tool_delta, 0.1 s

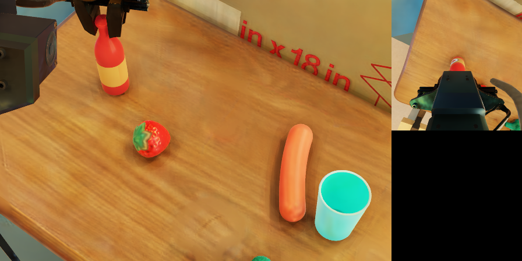R -96 492 483, 1 100 0, 99 -1 -17, 14. Camera 595, 0 82 57, 100 0 0

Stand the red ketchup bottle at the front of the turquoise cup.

R498502501500499500486
